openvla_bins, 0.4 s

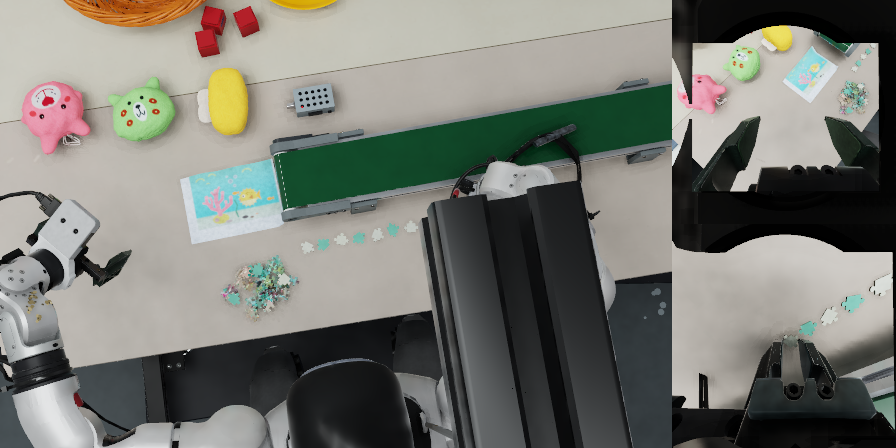R 213 -16 1242, -1 15 99, -91 -41 5, 17. L -306 15 1097, 41 -36 84, 77 63 -11, 76. Camera 1240, 0 -16 -99

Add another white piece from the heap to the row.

128 128 128 128 128 128 44 128 128 128 128 128 128 236
